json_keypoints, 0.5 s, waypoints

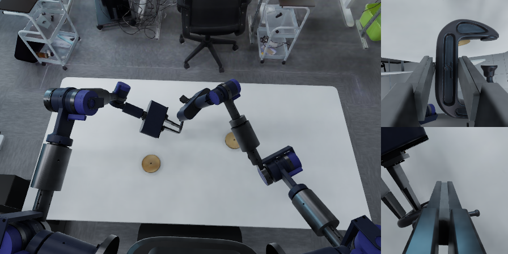R 607 65 202, 31 41 -86, 81 -59 0, 0. L 548 88 111, -13 -87 -48, 97 -21 11, 23. Camera 17 15 1236, 44 1 -90, 5 -100 1
{"right": {"points": [570.4, 16.0, 305.4, 599.0, 71.3, 202.3, 615.2, 59.5, 202.4]}, "left": {"points": [563.8, 191.9, 168.7, 568.8, 83.2, 113.8, 527.3, 92.0, 109.2]}}

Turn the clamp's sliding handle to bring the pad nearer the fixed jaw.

{"right": {"points": [552.3, -9.6, 298.3, 580.5, 45.1, 194.8, 596.7, 33.3, 194.9]}, "left": {"points": [565.7, 192.0, 169.2, 559.7, 85.6, 113.1, 540.2, 89.7, 110.9]}}
